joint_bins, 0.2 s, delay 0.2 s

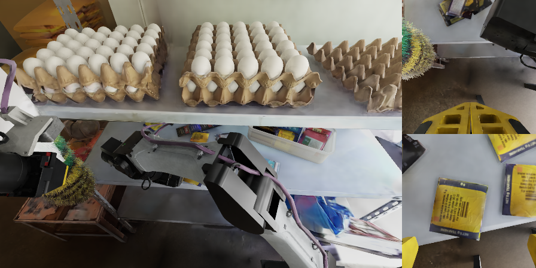R joints 67 131 111 -63 27 77, 334 106 75, 44 -17 -88, -40 -92 -2, 94. L joints 30 67 90 -89 14 27, 215 264 301, 46 -10 -88, -21 -98 0, 0. Camera -4 5 598, 68 -6 -73, -14 -99 -4

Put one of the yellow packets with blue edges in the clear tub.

123 134 129 131 128 132 255 128 128 128 128 128 128 0
